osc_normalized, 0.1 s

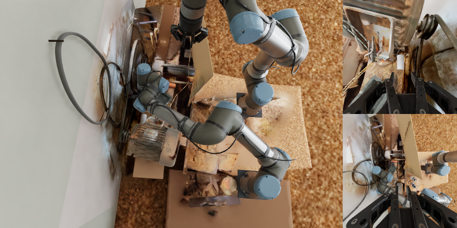R 456 -283 694, 0 1 -100, -100 5 0, 26. L 693 -183 118, 8 45 -89, 99 3 11, 53. Camera 487 198 1403, 2 -26 -97, -100 -7 0

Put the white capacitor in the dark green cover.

[0.000, 0.000, 0.000, 0.000, 0.000, 0.000, 0.40, -0.002, 0.034, -0.069, 0.000, -0.002, -0.004, -0.22]
